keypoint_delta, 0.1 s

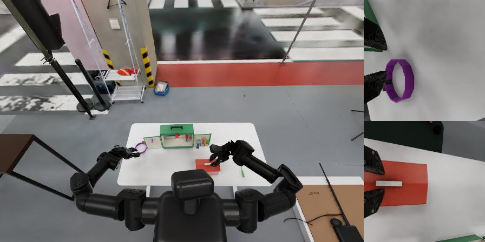R 187 1119 483, -46 89 -3, -6 0 100, 25. L -385 1193 616, 42 77 48, -76 0 65, 37. Camera 1263, -2 79 62, 100 2 0

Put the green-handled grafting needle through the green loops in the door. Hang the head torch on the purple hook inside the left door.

R522482498514506497505502505 L500500500503500497496500503
